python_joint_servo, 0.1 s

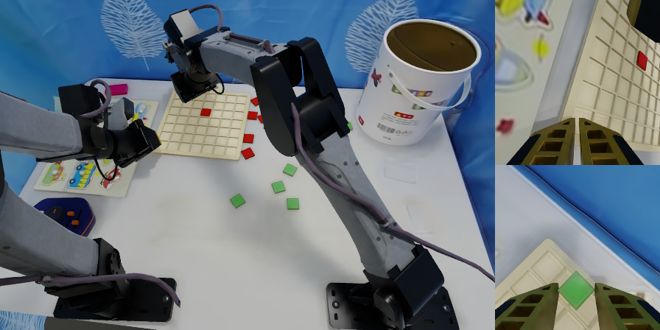R joints 39 150 130 -36 2 -1, 498 164 27, 46 34 -82, 62 -78 2, 32. L joints 14 89 31 1 28 -17, 328 232 20, 58 -33 -74, 20 -83 52, 2. Camera -79 -21 555, 55 5 -84, 4 -100 -4
right.servo_j([0.677, 2.619, 2.276, -0.628, 0.035, -0.011])
right.gripper.move(0.032)
left.servo_j([0.239, 1.558, 0.541, 0.025, 0.486, -0.291])
left.gripper.move(0.002)

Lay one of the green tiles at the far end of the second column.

right.servo_j([0.678, 2.631, 2.298, -0.640, -0.005, -0.023])
right.gripper.move(0.027)
left.servo_j([0.238, 1.565, 0.540, 0.017, 0.477, -0.290])
